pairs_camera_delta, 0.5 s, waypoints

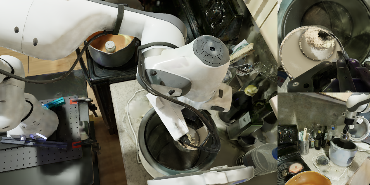R 136 83 731, 1 47 88, -48 -77 41, 4. Camera 989, 0 -44 -90

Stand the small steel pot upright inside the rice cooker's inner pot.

position x=+1 y=+53 z=+97 rotation rx=+0.1 ry=+0.5 rz=-0.5 grip=-4
